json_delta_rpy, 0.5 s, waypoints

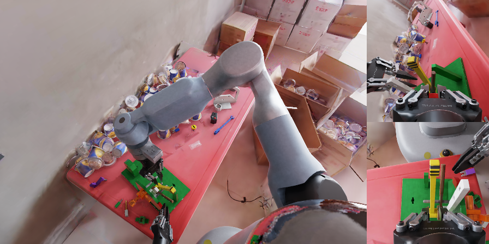R 396 -131 125, -26 4 -96, 12 99 1, 19. L 318 -71 124, 48 -77 -42, -58 8 -81, 18. Camera 149 61 906, 34 -50 -80, -82 -57 0

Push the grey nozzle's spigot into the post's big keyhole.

{"right": {"position": {"x": 0.3, "y": -0.1, "z": 1.1}, "rotation": {"roll": -0.1, "pitch": -0.1, "yaw": 0.1}}, "left": {"position": {"x": -4.7, "y": -0.8, "z": 0.2}, "rotation": {"roll": -0.1, "pitch": 0.4, "yaw": -0.4}, "grip": 0.19}}
